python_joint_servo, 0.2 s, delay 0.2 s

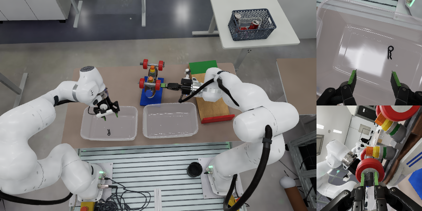R joints 13 -1 2 -145 111 103 -77, 448 -57 204, 17 98 2, 38 -5 -92, 17. L joints -53 -26 35 -147 -2 110 149, 297 258 111, -36 -15 -92, -23 97 -7, 68. Camera -146 5 1179, 43 -3 -90, -5 -100 1
right.servo_j([0.224, -0.014, 0.034, -2.539, 1.938, 1.794, -1.352])
right.gripper.move(0.017)
left.servo_j([-0.927, -0.454, 0.608, -2.566, -0.032, 1.914, 2.592])
left.gripper.move(0.068)

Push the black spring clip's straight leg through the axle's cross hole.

right.servo_j([0.227, -0.005, 0.037, -2.531, 1.941, 1.795, -1.355])
right.gripper.move(0.000)
left.servo_j([-0.884, -0.597, 0.538, -2.748, 0.126, 2.009, 2.628])
